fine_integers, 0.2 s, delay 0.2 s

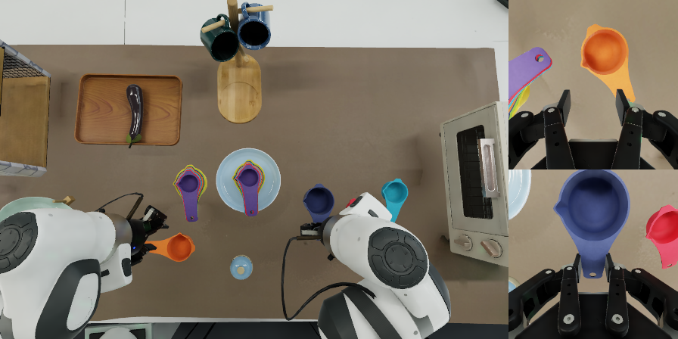R 390 -174 91, 1 2 -100, 2 -100 -2, 34. L 371 231 106, -12 -14 -98, -87 49 3, 54. Camera 461 -5 753, 11 0 -99, 0 -100 0
39034,-17431,9126,-31211,-357,-135,3434,37105,23074,10556,15021,-25555,976,5431

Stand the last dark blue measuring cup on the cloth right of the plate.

44531,-15873,7081,-31340,-1181,171,25,34312,25859,9439,18821,-23489,1533,5335
